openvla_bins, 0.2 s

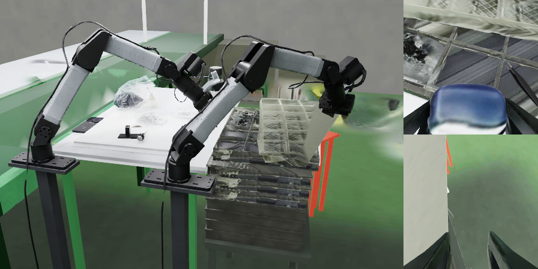R 475 -69 1281, 38 47 80, 84 19 -51, 38. L 55 -79 1321, 73 60 34, 12 38 -92, 65. Camera 552, 1 -93 -37

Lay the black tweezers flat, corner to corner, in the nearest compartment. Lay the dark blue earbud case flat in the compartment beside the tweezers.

143 134 136 127 129 129 100 141 134 130 127 127 129 62
